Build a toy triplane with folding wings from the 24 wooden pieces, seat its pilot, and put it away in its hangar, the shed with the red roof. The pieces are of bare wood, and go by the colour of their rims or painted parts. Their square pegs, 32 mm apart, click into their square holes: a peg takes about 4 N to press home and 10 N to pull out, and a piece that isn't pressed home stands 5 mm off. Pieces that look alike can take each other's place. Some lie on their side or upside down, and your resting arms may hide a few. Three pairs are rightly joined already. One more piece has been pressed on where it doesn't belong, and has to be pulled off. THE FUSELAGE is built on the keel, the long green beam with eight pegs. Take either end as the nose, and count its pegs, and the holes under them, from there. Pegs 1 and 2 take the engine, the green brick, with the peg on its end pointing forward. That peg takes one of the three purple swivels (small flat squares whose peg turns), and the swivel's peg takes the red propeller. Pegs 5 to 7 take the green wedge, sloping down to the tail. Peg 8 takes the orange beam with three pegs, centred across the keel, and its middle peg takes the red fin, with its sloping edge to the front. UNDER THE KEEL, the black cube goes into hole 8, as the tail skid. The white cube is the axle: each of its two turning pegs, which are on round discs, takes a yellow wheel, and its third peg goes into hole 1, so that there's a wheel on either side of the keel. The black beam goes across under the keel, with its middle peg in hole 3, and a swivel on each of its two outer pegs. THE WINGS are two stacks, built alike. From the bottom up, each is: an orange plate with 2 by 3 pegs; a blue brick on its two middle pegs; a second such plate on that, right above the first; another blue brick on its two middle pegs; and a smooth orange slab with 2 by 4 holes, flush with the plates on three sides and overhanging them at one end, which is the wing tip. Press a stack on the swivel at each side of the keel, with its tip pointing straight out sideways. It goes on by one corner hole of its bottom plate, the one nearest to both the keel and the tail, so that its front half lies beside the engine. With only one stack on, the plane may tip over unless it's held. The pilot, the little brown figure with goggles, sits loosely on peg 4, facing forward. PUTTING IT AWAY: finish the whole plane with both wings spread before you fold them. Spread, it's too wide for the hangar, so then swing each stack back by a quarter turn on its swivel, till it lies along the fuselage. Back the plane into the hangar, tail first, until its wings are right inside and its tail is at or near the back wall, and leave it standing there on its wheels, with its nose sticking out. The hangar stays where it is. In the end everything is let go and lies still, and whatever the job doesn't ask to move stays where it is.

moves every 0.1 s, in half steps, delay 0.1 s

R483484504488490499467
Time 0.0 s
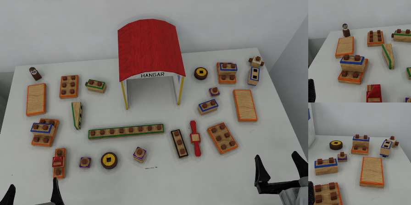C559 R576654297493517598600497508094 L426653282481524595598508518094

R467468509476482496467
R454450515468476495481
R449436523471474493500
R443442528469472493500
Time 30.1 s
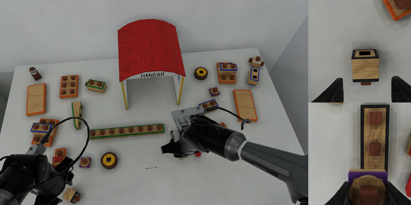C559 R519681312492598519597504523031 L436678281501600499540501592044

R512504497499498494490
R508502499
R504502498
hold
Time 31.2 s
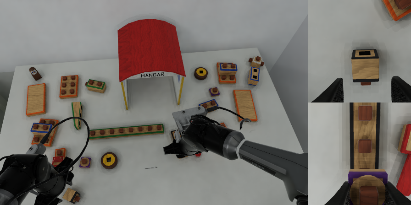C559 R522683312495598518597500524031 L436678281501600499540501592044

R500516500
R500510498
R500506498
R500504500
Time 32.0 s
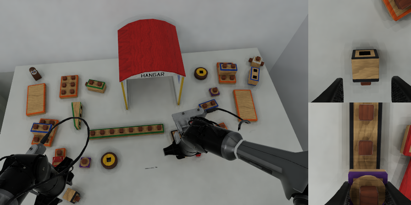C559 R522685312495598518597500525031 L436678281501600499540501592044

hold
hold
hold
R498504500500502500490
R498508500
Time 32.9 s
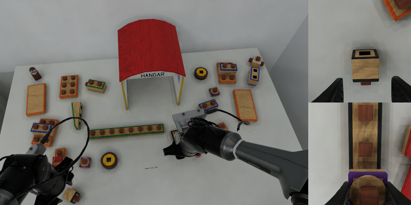C559 R521686312495598519597501523031 L436678281501600499540501592044

R496506498
R496508498
R498508498
R498506498
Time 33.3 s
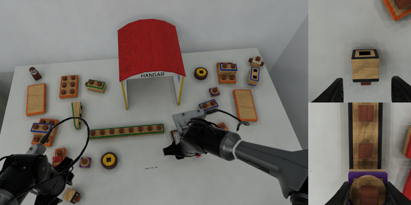C559 R521687312495598519597501523031 L436678281501600499540501592044

R498506498
R498506498
R498506498
R498506498
R498506498
R498506498
R496508496498500500490
R495508493
R493506491
R491508491
R493508491
R495506493
R495502493
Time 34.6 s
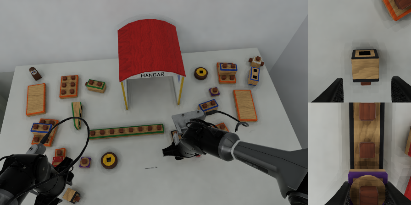C559 R521687312495598518598501522031 L436678281501600499540501592044

R496502496
R500500498
R504500502
R504500502
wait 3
R502502502
R500502502500504500490
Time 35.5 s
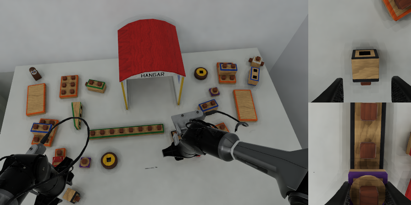C559 R521688312495598518597501523031 L436678281501600499540501592044

R502508498
R502512496498504500490
R502510496
R502514496498502498490
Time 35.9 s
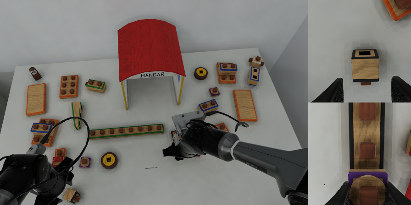C559 R521688312495598518598501522031 L436678281501600499540501592044

R505518494
R507520491494502495490
R509524489495502493490
R509522489495502493490
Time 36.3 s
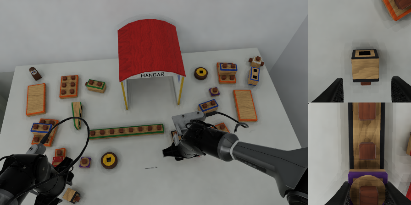C559 R521689312495598518598501521031 L436678281501600499540501592044

R514524485493502493490
R516528484491502491490
R516528484491502491490
R518530480491502491490
R520532478489502489490
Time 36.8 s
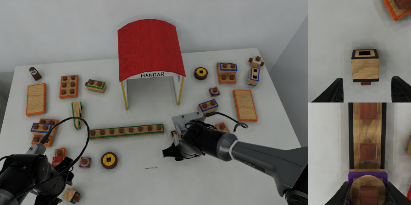C559 R521689312495598518598501522031 L436678281501600499540501592044

R500500500500500500490
hold
R502504498
R502504498
R500500500
R500494502502500502490
R500494502
R500496502
R500496502
R500496502
R500496502
R500496502
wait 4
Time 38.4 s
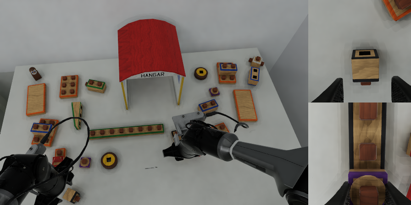C559 R521689312495598518598501521031 L436678281501600499540501592044

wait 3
R494470501502496502490
R488440503502494502490
R472428503506484505490
R453428503507474507490
R442444500507462507490
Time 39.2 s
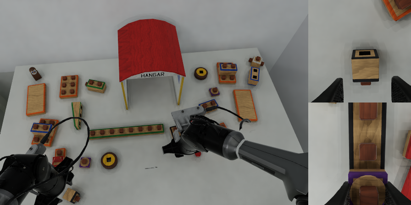C559 R519682313492598520596503526031 L436678281501600499540501592044

R434456493508456505490
R435470487506452503490
R437480483506452501490
R442496476502452498490
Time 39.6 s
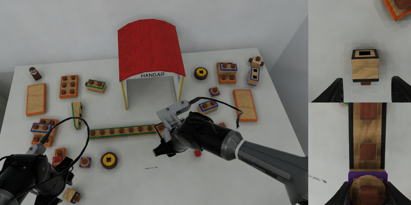C559 R510675312484596521587504549031 L436678281501600499540501592044

R447510470500452496490
R455524465497452492490
R462532462495454491490
R473524473497468494490
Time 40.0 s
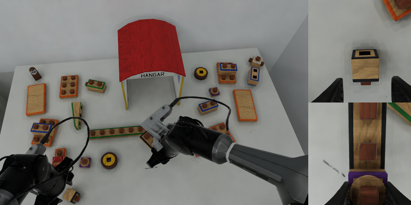C559 R504677308482597516571501570031 L436678281501600499540501592044

R478528480496480496490
R484530484496486498490
R485534486496488498490
R485532488496490500490
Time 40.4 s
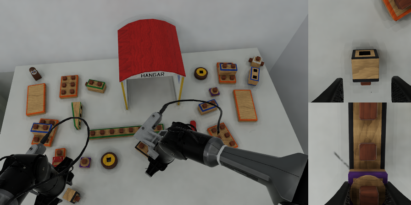C559 R502681305484598512561500579031 L436678281501600499540501592044

R487528489496492500490
R489524489
R491522491
R493520493
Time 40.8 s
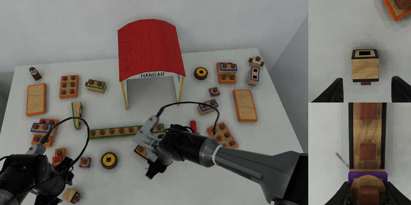C559 R502685304484598511558500581031 L436678281501600499540501592044

R493518493
R493518493
R491516493
R491516493
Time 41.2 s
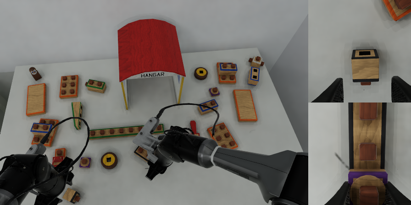C559 R502687304484598511558500582031 L436678281501600499540501592044

R493512493
R493510493
R493508493
R493508493
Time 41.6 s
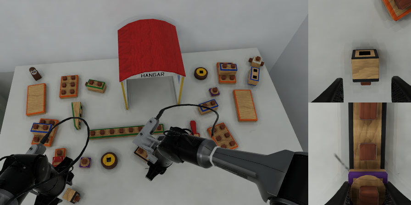C559 R501688304484598511558501582031 L436678281501600499540501592044

R493506493
R493506493
R494506495
R496504498
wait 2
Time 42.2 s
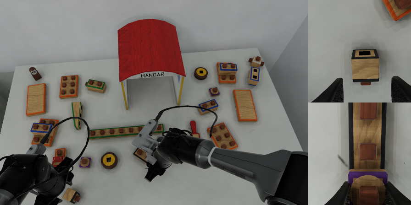C559 R501689303484598510558501582031 L436678281501600499540501592044

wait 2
R500498500502500500514
R500498500502500500514
R500500500500500500512
hold
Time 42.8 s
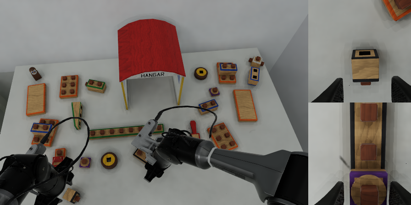C559 R500688303483598510557502582043 L436678281501600499540501592044

hold
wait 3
R510470497
R521442494500504498500
R548428503502512498500
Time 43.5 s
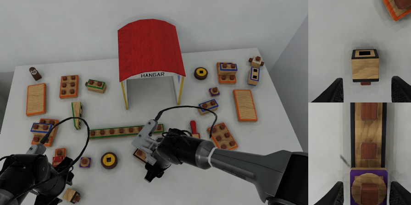C559 R501687303484598510557502582043 L436678281501600499540501592044

R569428515504520500500
R581446529504528500500
R589464535504530498500
R585476537504530496500
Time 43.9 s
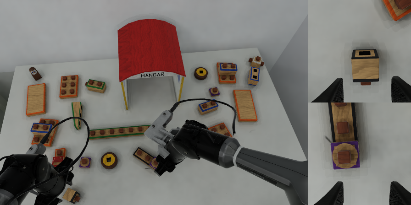C559 R510677305483598513566501575043 L436678281501600499540501592044

R582480541506532497500
R582480545506534499500
R574484542506532499500
R573486548506532499500
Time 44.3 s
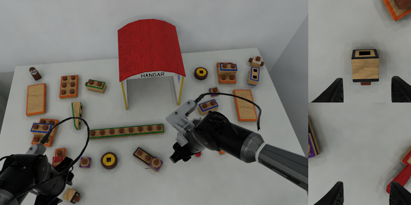C559 R522673311486597519579499562043 L436678281501600499540501592044

R573488552506534497500
R567490549506532497500
R567492553506532497500
R568492559506532497500
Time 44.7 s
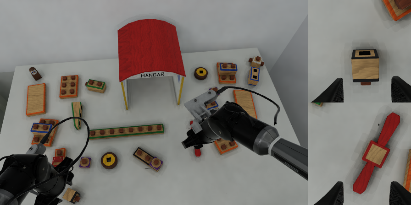C559 R533671319490597524589497546043 L436678281501600499540501592044

R564492559506530497500
R561492567506530497500
R561496573506532497500
R563500575504532496500
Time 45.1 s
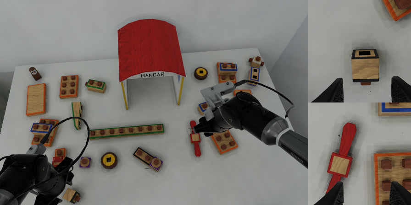C559 R542670327495596528595496530043 L436678281501600499540501592044

R562502577504530496500
R562502577507528495500
R564502579507528495500
R548500559504520496500
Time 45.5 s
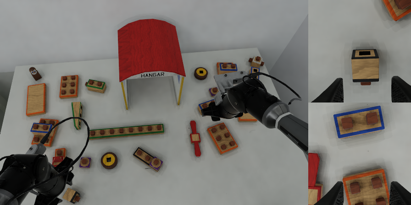C559 R551671338501595530599495512043 L436678281501600499540501592044

R548498559506520497500
R551498566506520497500
R561500575508524497500
R548498559506518497500
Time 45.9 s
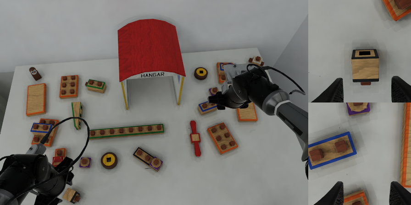C559 R558672347505595531600495500043 L436678281501600499540501592044

R550496560509516495500
R553494566511518495500
R562494577511520495500
R550492560510516497500
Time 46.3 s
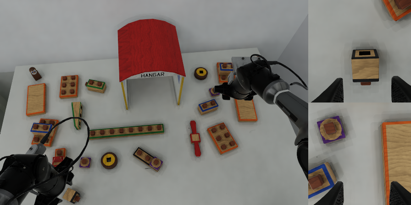C559 R565674356509594533599494489043 L436678281501600499540501592044

R552488560510514497500
R555486566513516495500
R564486577515518495500
R552486558513514495500
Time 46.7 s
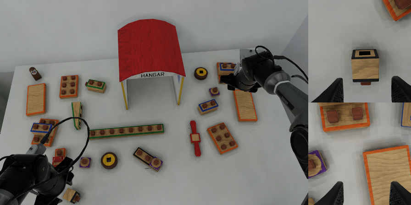C559 R572676366512593535598495480043 L436678281501600499540501592044

R554482558513512495500
R557478566517514496500
R566476577519516496500
R556474558515512495500
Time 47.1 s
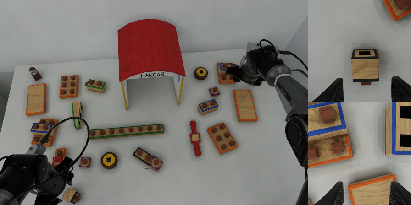C559 R579677375515592537596496472043 L436678281501600499540501592044

R556472560517512496500
R557468566521512494500
R561464575523512494500
R554462562521510494500
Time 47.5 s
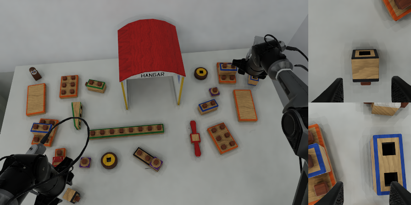C559 R587679384518590540594497465043 L436678281501600499540501592044

R548458555521508494500
R543454551521506494500
R539452548521506494500
R538452544519504494500
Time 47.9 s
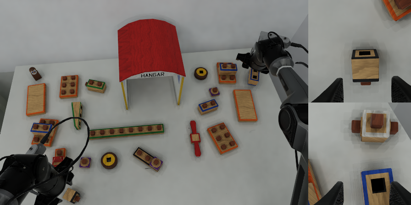C559 R592680391520588544592499460043 L436678281501600499540501592044

R532450540519504494500
R531450533517504494500
R527448529517504494500
R527448529517502494500
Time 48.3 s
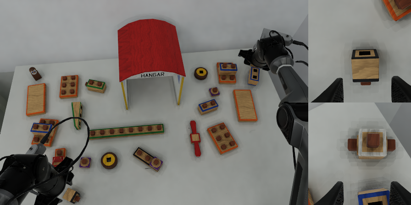C559 R595681395521586546591500458043 L436678281501600499540501592044

R527446527517502494500
R529446529517502494500
R526444525517502494500
R520444520515502494500
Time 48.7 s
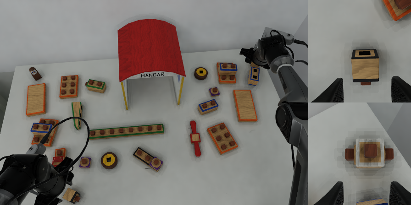C559 R596681397522585548590501457043 L436678281501600499540501592044

R516446516513500493500
R516444516513500493500
R517444514513500493500
R517444514513500493500
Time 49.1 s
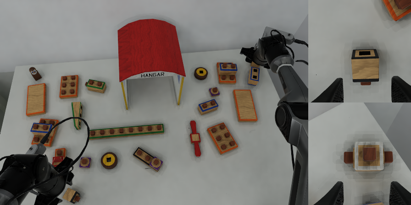C559 R597681398522585548590501456043 L436678281501600499540501592044

R513452511513500495500
R509460509510500497500
R505470507508500497500
R501484506
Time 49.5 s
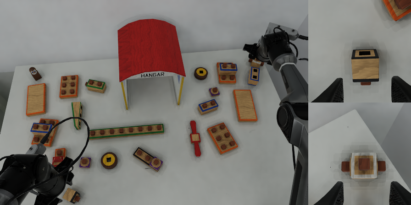C559 R599676399524583551590500456043 L436678281501600499540501592044

R500494504
R498498502
R498500502
hold
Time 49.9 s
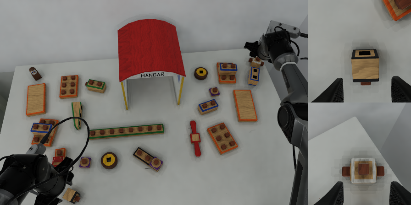C559 R599674400525581552590501456043 L436678281501600499540501592044

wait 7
R503520510498498502500
R506534519
R508542521
R510546517
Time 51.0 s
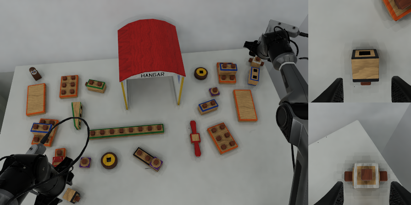C559 R599676402525581553590501457043 L436678281501600499540501592044

R512538515
R511530513
R509524511
R509522509
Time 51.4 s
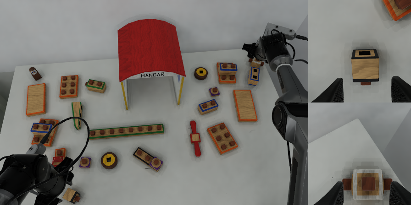C559 R600681404524581553590501457043 L436678281501600499540501592044

R508518505
R508518503
R508518503
R508518503
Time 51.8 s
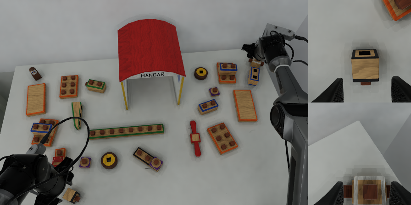C559 R601683406524581554590501457043 L436678281501600499540501592044

R506516499
R506512497
R505508494
R505508494
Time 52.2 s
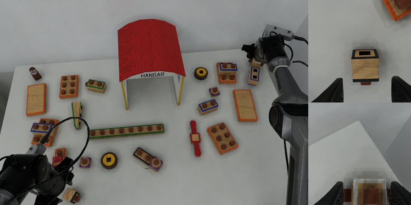C559 R601684407524581553590501457043 L436678281501600499540501592044

R504508496
R505508494
R502506496
R502504496
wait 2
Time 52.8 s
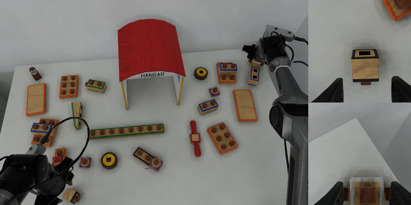C559 R602685406524582552590501457043 L436678281501600499540501592044

R500502500500498500460
R500502500500498500460
R500502500500500500471
R498500500500500500488
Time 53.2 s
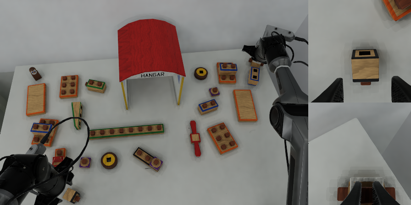C559 R602685406523582552590501457013 L436678281501600499540501592044

R498500500500500500488
R500500500500500500488
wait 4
R495474491498500500490
R490448483496498502490
R480434458490498501490
R468422440488496501490
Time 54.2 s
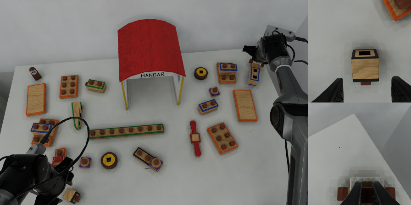C559 R602683404523584550590500457013 L436678281501600499540501592044

R463430428488496501490
R462448422488496501490
R462466420486496501490
R460472421488496501490
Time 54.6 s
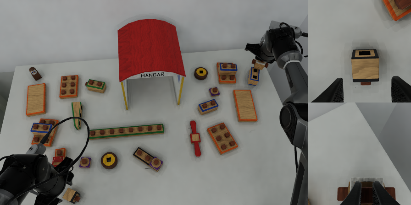C559 R597672393522587545591498459013 L436678281501600499540501592044

R458472423490496501490
R456470423492498501490
R449468432496496500490
R442468440498494498490
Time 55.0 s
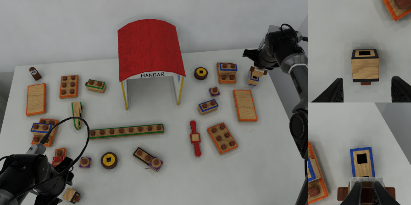C559 R591666380520589541592497461013 L436678281501600499540501592044

R441470448500494498490
R434472455502492498490
R432474459504492498490
R432478461504492498490
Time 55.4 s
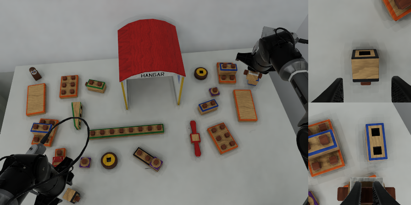C559 R580658371518588543593498464013 L436678281501600499540501592044

R430482462506492499490
R427486464506492499490
R427488464506492499490
R425492464504490498490
